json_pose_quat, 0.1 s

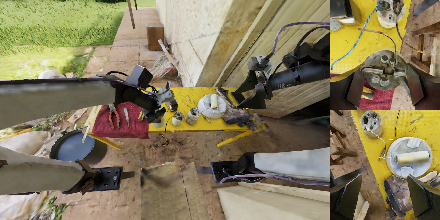R 263 -316 216, 24 66 -71, 93 -36 -2, 83. L 255 36 106, 5 -66 -75, -99 -15 7, 69. Camera 18 24 515, 54 -5 -84, -5 -100 2
{"right": {"position": [0.263, -0.316, 0.216], "rotation": [0.222, -0.765, -0.519, -0.309], "gripper": 0.083}, "left": {"position": [0.255, 0.036, 0.106], "rotation": [0.255, 0.719, -0.598, 0.245], "gripper": 0.069}}

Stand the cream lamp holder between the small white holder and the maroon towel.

{"left": {"position": [0.254, 0.019, 0.110], "rotation": [0.254, 0.701, -0.600, 0.291], "gripper": 0.028}}
